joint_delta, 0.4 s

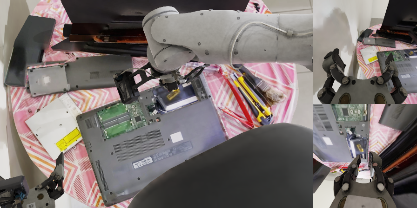R joints -3 -63 -11 -82 -16 -27 73, 422 -103 85, -4 2 -100, 100 -6 -4, 23. L joints 128 -66 -90 -135 73 8 -12, 351 241 201, 95 -14 -28, -15 -99 -1, 121. Camera 183 31 1008, 20 -9 -97, -42 -91 0

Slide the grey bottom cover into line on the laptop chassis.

R549540484444536508509501
